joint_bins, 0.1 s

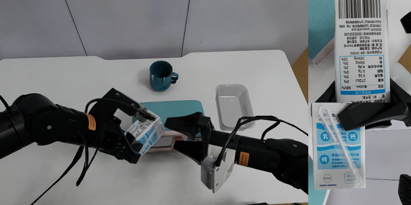R joints 11 58 -17 -81 -50 -33, 186 -89 256, 39 87 -30, 20 24 95, 92. L joints -50 79 -58 -17 45 1, 186 13 236, 10 -52 -85, -69 -65 32, 38. Camera 11 -30 720, 49 -3 -87, -6 -100 0

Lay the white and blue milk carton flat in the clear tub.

128 128 128 128 128 128 233 128 128 128 128 128 128 70
